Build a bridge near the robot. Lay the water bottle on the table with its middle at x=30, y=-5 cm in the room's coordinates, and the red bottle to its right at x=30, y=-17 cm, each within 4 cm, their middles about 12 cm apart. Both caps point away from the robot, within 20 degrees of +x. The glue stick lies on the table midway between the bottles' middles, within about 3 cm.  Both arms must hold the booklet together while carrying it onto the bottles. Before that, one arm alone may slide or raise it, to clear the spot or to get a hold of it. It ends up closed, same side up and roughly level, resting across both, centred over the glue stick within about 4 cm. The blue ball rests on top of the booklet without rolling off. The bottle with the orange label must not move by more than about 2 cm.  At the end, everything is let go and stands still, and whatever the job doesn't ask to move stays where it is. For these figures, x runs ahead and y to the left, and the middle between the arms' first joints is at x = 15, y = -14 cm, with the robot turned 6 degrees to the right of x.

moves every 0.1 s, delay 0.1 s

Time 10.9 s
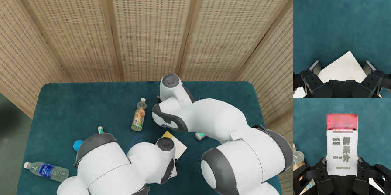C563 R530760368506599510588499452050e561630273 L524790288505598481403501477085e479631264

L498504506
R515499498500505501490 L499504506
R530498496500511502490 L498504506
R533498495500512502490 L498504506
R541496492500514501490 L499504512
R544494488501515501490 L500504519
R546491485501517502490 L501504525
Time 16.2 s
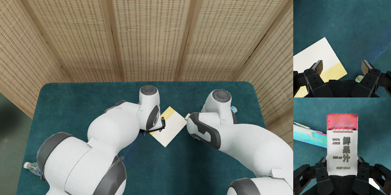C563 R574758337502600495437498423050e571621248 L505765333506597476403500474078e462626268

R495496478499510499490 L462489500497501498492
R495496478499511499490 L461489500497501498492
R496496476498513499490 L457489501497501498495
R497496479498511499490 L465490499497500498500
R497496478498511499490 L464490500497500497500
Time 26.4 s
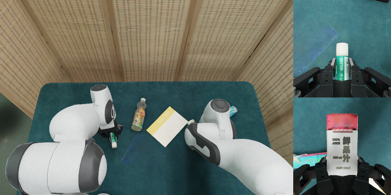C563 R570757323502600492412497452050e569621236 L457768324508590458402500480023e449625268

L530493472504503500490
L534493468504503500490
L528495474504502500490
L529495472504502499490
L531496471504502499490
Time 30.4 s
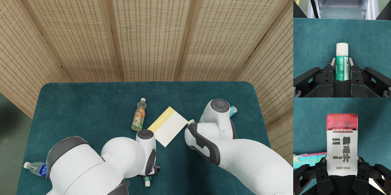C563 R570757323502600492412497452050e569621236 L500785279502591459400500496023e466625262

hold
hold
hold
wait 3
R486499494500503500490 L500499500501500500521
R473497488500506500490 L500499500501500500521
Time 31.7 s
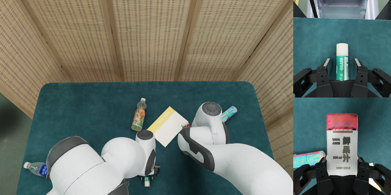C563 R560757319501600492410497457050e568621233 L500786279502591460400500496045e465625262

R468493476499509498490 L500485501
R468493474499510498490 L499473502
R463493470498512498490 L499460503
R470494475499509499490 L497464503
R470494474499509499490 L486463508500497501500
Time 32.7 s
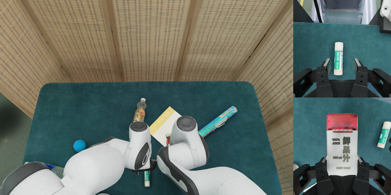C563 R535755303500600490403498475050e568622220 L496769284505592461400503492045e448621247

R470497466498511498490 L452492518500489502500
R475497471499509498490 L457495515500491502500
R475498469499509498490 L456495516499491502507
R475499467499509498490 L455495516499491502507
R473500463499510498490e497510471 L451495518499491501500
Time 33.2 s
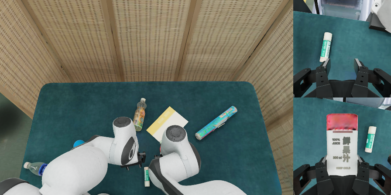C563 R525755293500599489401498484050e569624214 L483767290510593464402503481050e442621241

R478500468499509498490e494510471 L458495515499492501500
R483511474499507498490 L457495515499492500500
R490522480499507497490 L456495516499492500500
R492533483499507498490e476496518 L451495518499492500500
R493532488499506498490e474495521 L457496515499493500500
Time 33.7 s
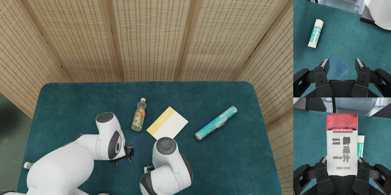C563 R517758283500599489400499490050e567625210 L469766297514593467405503469052e439621239

R495537492498505498490 L456495515498493500505
R496541497498504499490 L454495516498492500505
R496546499498503500490 L449494518498491500500
R496541497496503500490e471493569 L455495515498493501500
R495538495495503500490e475496569 L452496513497492501500
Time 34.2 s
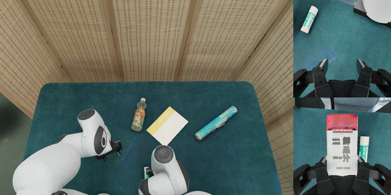C563 R517770282501600492400501493050e559623220 L456765303520593470409506458057e438621239

R493534495495503501490 L450497512496491501500
R490531497496502501490 L444498512496490500500
R488525497496502502490 L450499510496492500500
R487518496496502502490 L448499507496492500507
R487511496496503503490 L446500505495491500507
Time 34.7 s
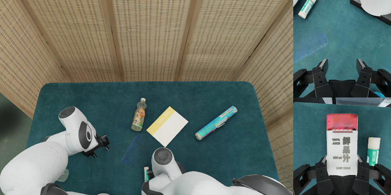C563 R518781281503600491400502493050e554622238 L442764307525593474416508447058e437621239

R488506497497502502490 L442499505495490500500
R490503498498502501490 L448500503495492500500
R491502498 L446499500494491500500
R492502498 L445499498494490500500
R494502498 L440499497494489500500
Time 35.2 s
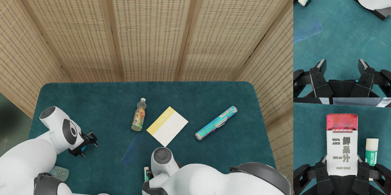C563 R516782281502599489400501494050e554623245 L427763310530593477424509436064e435621243

R496502499 L448500496494491500500
R498501499 L447500493494491499507
L446500491493490498507
L442499490493488497505
L450499492494490497500
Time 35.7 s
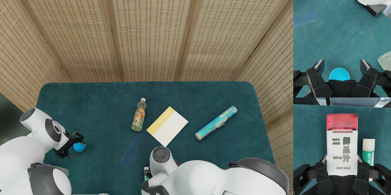C563 R515783280501599488400500495050e554623247 L412762309534592480433509426071e434622247

L449500490494489497500
L449500488494488497500
L445500485493487496500
L452500486494490497500
L451500483493489497507
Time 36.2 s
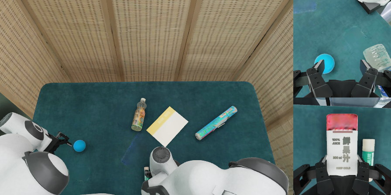C563 R515783280501599488400500495050e554623247 L396761306540590483445509417071e431622253

L451499482493489496507
L447499479493487495505
L453500481493490496500
L452500478493489496500
L453501477492489495500
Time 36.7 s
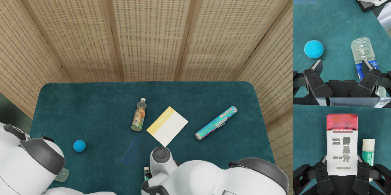C563 R515783280501599488400500495050e554623247 L382760301546588486458508409078e428624260

L453500477492489495500
L455501477493490495500
L465508478493492496506
Re495500494 L475513480494494496506
Re495500494 L483517482494495497500
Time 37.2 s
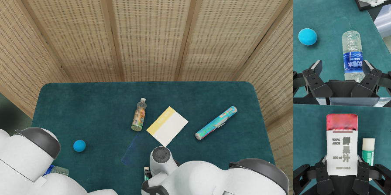C563 R515783281501599488400500495050e553623246 L370760296551586489471505405082e423628268

R502500500 L488516484495496497500
R504500503 L489514486495497497500
R503500503 L488512487496497497500
L488511487496498498500
R498501498 L488511487497498498500
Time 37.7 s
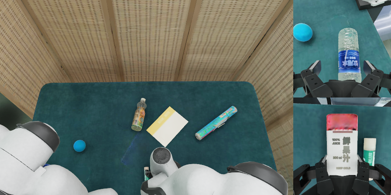C563 R516782281501599489400501495050e552623245 L369764293553584489475503403084e421631273

R497500498 L489511488497498498500
R497500498e496501497 L490509490497498498500
R497500499 L490506491497499498500
R497500501 L490505493
R498499503 L491503494
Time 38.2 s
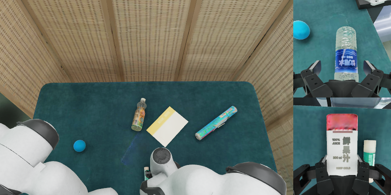C563 R516783280501599488400500495050e552623244 L368767291554583489477502403084e419632276

R499499502 L491503494
L492503494
L493502494
L495502495
L497501498
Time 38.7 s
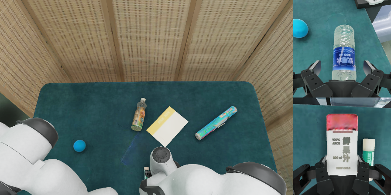C563 R515783280501599488400500495050e552623244 L366767290555583488477501403084e418633277

hold
hold
L502499501
L502499500
L501499500
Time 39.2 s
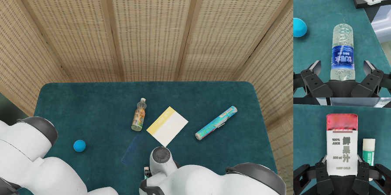C563 R515782281501599488400500495050e552623244 L365768289555582487477500403084e417634279

L501499500
L501499500
L501499500
L501499500
L501499500
R500501500500500500518 L505513499
R500501500500500500518 L509527497501502501500
R500501500500500500518 L515537495
R500500500500500500512 L518545492
R500485500e485504442 L516541492
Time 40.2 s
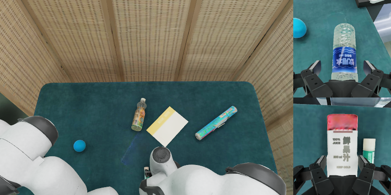C563 R515783281501599488400500495066e551623242 L369772289556582488477502403084e417635280

R499470500 L512534492
R498466502e485512396 L506524494
R498455510504496501500e494517386 L500516496
R502450515506494502500 L497510497
R507451516504494503500 L496508498
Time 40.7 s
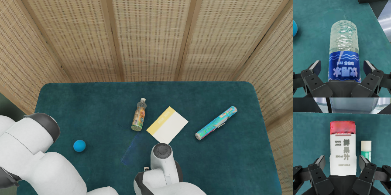C563 R516775280501599484400500496068e549625224 L374781288556582487476501403084e416638284

R515458522502491506495 L496507498
R521466525500488508495 L497508498
R524476524499488509500 L497508498
R528483525498486509500 L498507498500500501460
R531487527497485510500 L499506498499500501460
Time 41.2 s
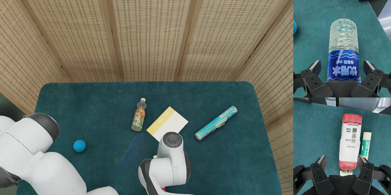C563 R522762289496599486401494485063e550629207 L373781288555582487476501403083e415638284

R528490524497486509500 L498506498499501501460
R528490526496485510492e500490531 L499505499499501501460
R526490527496484511492e502488538 L499504499500501501460
R521491526496486510494 L499504499500501501460
R521490529496486511500 L499504499500501501460
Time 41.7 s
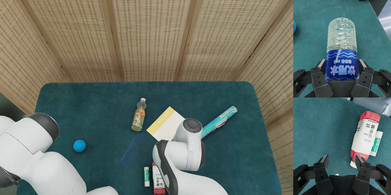C563 R535758299490598483407485468054e550627213 L373782288555582487476501403061e415638284

R522490531496485512500 L499504499499501501460
R519491528496486512500 L499504499
R511495520497490509500 L499494499
R502498511497494507500 L499484499
R496500504497496504500 L499471499
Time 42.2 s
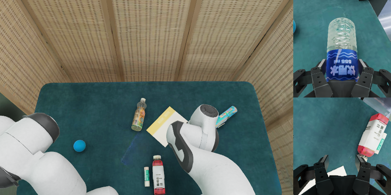C563 R544755308483596479414475456054e552623224 L373782288555582487476501403061e415638283

R494500501498497503500 L500461498
R495499501499497502500 L501456498
R496499501 L505462498
R496499501 L507465498
R497499501 L509470497
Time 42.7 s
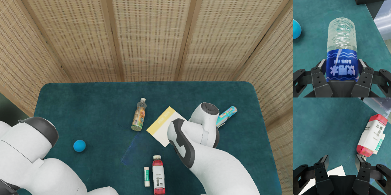C563 R543755309481596477416473454054e554623227 L371774288553584488475502403061e418634278

R498500500 L509472496497499498490
L508474496497499498490
L508476495497499499490
L507477495497499499490
L507478495497499499490
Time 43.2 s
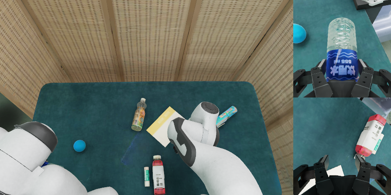C563 R543755309480595477416471453054e554623228 L371768288554584489475503403061e420631273

L507478495497499499490
L507480495497500499490
L508483495496500499490
L508486495496500499490
L508488495496499499490
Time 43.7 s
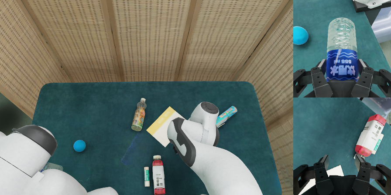C563 R542755309480595476417471453054e554623228 L371764289554584489475503403061e421629269

L507489494496499499490
L507490494496499499490
L505491496
L504493498
L502496499
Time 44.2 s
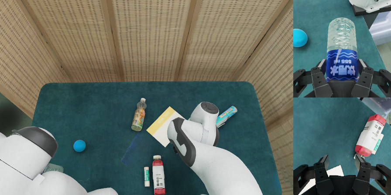C563 R542755309480595476417471453054e554623228 L372762287554583487476500403061e422628268

hold
hold
hold
hold
hold
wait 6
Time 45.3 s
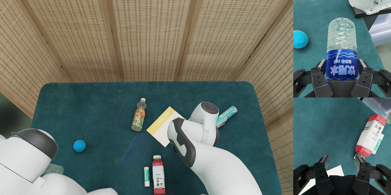C563 R543755309480595477416471453054e554623228 L373761287555583487476500403061e423627267

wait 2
L510500510501506501490
L521499519503511503490
L521499519503511503490
L529497524504513504490
L534496525505513504490
L537495526505514505490
L543494526505516505490
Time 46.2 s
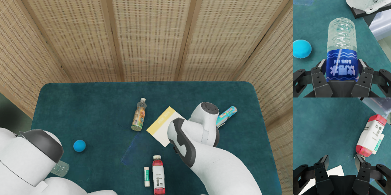C563 R543755309481595477416472453054e554623228 L381762294550584479461500408061e426626265

L546494525505517505490
L546494523506516505490
L547494519505516505490
L548495515505517504490
L547495512505516504490
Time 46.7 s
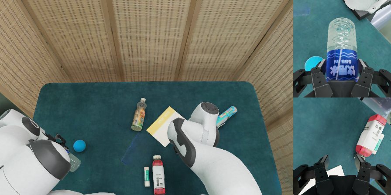C563 R543755309481595477416472453054e554623228 L397760303541586470441500419061e431624259

L549496509505516504490
L550496506504516503490
L551497503504517503490
L537497502504512502490
L537498499503511502490
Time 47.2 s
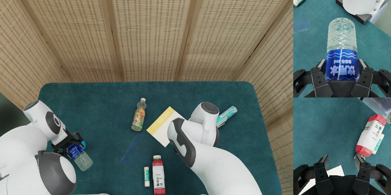C563 R543755309481595477416472453054e554623228 L414760307532587463424500435061e435622253

L538498495503512502490
L544499493502513502490
L537499495503511502490
L538499492503511502490
L539499489503511502490
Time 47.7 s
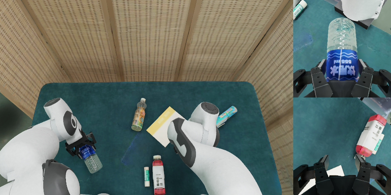C563 R543755309481595477416472453054e554623228 L428760305525587458415499448061e437621249

L543500486502512501490
L535499489503509501490
L536500486502509501490
L538500484502509500490
L544501481502509500490
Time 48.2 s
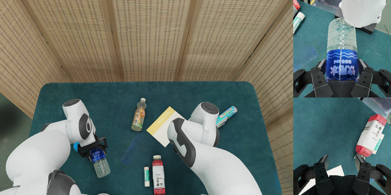C563 R543755309481595477416472453054e554623228 L441760301518586453408498461061e439621246

L537500485502507499490
L539500483502506499490
L540501481502506498490
L545501478502507498490
L538501482502505498490
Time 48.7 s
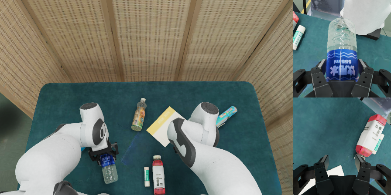C563 R543755309481595477416472453054e554623228 L453761294512585449404497473061e440621243

L538501481502506498490
L540501480502506498490
L544502477501507498490
L536502481501505498490
L537505481501505498490
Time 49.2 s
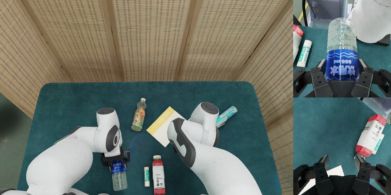C563 R543755309481595477416472453054e554623228 L467761286507584446401498484061e441621241

L538508480501506498490
L542511478500507498490
L533510482500505498490
L525522487500503499490
L518530492500501499490
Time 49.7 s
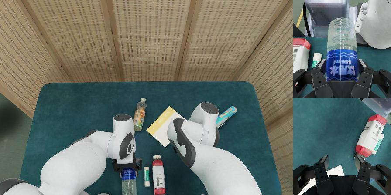C563 R543755309481595477416472453054e554623228 L479763279503583444400500494061e444621243

L514535494
L512535494500501499490
L510528496
L508523498
L507519501
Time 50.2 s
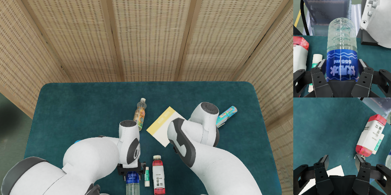C563 R543755309481595477416472453054e554623228 L482773276501583444400498495061e451621253

L507516503
L507515504
L507514504
L507514503
L507514503
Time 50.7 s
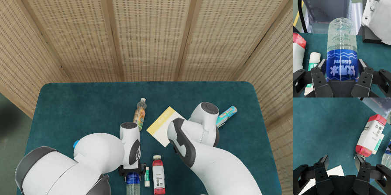C563 R543755309481595477416472453054e554623228 L482778276501583444400498495061e455623259

L507512503
L506509503
L506507503
L506505503
L507503503
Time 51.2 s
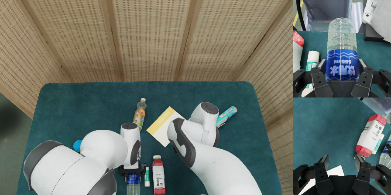C563 R543755309481595477416472453054e554623228 L482780276501582443400498496061e457624262

L507503502
L507502502
L505502502
L503502501
hold
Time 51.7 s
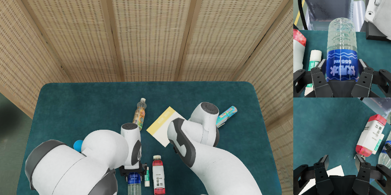C563 R543755309481595477416472453054e554623228 L484781277503583444400500495061e458624262

hold
hold
hold
R501504515498501505500 L500500500500500500516
R503508529497502511500 L500500500500500500516
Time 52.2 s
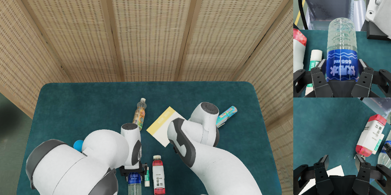C563 R543755309481595477416472453054e555623229 L484781277503583445400500496061e458624263

R504510535496502513500 L500501500500500500516
R506514544495502518500 L500500500500500500510
R506517548495501520500
R506518551495500521500
R505527548495500519500 L500486502
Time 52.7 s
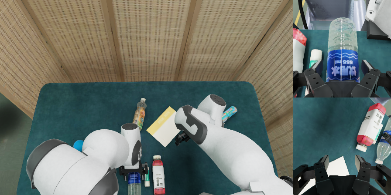C563 R544757320467591475419459458054e562622245 L484781277503583445400500495077e458624262

R505535543496499517500 L500473504
R504542538496499516500 L499460506
R504548528497498512500 L499452512500496503500
R504552519498497508500 L499449517502492506500
R504554512499497505500 L498451521503488508500
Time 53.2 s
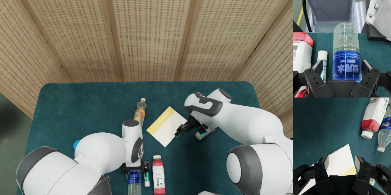C563 R545769332451583473426444463054e577628269 L487774279503583445400501495077e454622257

R503539508500497503500 L499463525503483511500
R503523506500496502500 L500475527504480513500
R504510506501496502500 L501486529504477515500
R506502506502496501500 L502492530503476516500
R507500505502496500500 L503495532503475517500
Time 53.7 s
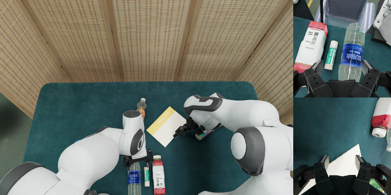C563 R544781334448580471428441464054e584635281 L491764289506587450404492474077e449621250

R507500503502497500500 L504498534503475517500
R505500501501497500500 L505501536504474516508
R503500500 L505502536504474516508
L505503537504474516505
L505502537504474515500
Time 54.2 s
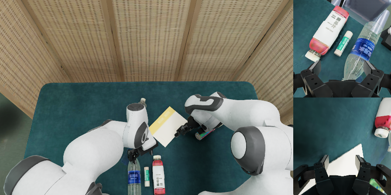C563 R546781335449581472429442461054e584635281 L496763300508590456419480445085e452622254

R498499499 L505502538505474515500
R499500499 L505502538505473514500
L505502538504473514500
L505501537504473513500
L505501538504473513500
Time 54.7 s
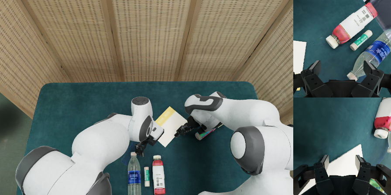C563 R546781335449581471429441460054e584636281 L501764312508593463444474422085e455623259

L505501538504472513500
L506501538504472512500
L506502539504472512500
L506502539504472511500
L506502539504472511500
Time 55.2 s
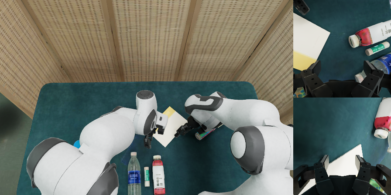C563 R546781335449581471429441461054e584636282 L507764324509595470476473407085e459625265

L506501539504471510500
L506501539505471510500
L506501539505471509500
L506501539504471509500
L507501539504471508500
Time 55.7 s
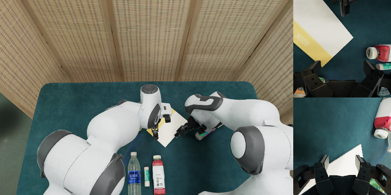C563 R546781335449581471429441461054e584636282 L512764336510597478511477403085e462627270

L507501539504471508500
L507502540504471508500
L506503540504471507500
L504516536504475506500
L501529531503479506500
